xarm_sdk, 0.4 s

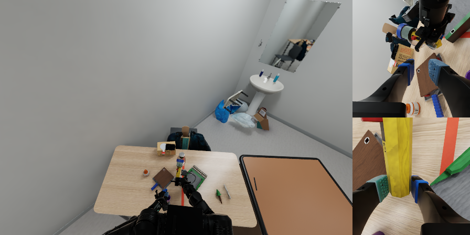R 338 29 63, 55 41 -73, 12 -90 -41, 30. L 206 103 177, 84 -46 -28, -45 -31 -84, 21. Camera -75 47 1195, 70 1 -72, 4 -100 2
right.set_servo_cartesian([338.5, 28.8, 62.7, -150.6, -33.5, -9.4])
right.set_gripper_position(266)
left.set_servo_cartesian([206.4, 103.1, 177.3, -108.7, -27.8, -109.3])
left.set_gripper_position(191)

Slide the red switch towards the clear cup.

right.set_servo_cartesian([349.0, 26.7, 66.9, -151.2, -34.7, -8.8])
right.set_gripper_position(0)
left.set_servo_cartesian([206.4, 103.0, 177.3, -108.7, -27.8, -109.4])
left.set_gripper_position(190)
